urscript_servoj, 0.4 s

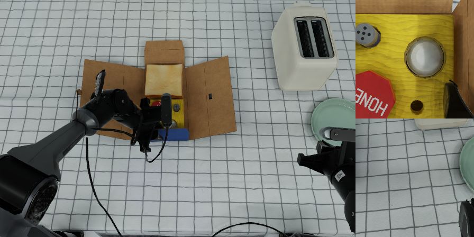R joints -8 40 -34 4 43 -2, 216 -318 194, 71 -6 -70, -9 -100 0, 0. L joints -25 101 -64 -30 48 79, 294 65 67, 2 -41 -91, -100 -5 0, 24. Camera -2 7 857, 39 1 -92, 1 -100 0
servoj([-0.1346, 0.6911, -0.5984, 0.0632, 0.7505, -0.0433]) # right
rq_move(255) # right
servoj([-0.4403, 1.7700, -1.1218, -0.5291, 0.8390, 1.3863]) # left
rq_move(193) # left

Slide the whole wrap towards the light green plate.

servoj([-0.1363, 0.6917, -0.5984, 0.0646, 0.7505, -0.0510]) # right
servoj([-0.4403, 1.7700, -1.1134, -0.5291, 0.8310, 1.3864]) # left
rq_move(194) # left
